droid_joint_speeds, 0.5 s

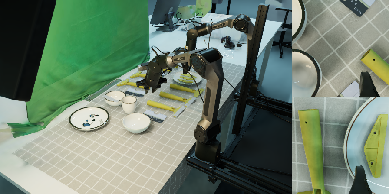R joints 12 102 -72 1 56 3, 336 -207 86, 4 8 -100, 13 -99 -8, 44. L joints -16 91 -60 -18 35 37, 360 151 114, 39 -32 -86, -64 -77 -1, 28. Camera -250 1087 746, 48 -71 -52, -83 -56 0

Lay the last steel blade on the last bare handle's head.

[0.00, 0.00, 0.00, 0.00, 0.00, 0.00, 0.56, 0.14, 0.16, -0.32, 0.29, 0.12, -0.53, 0.73]
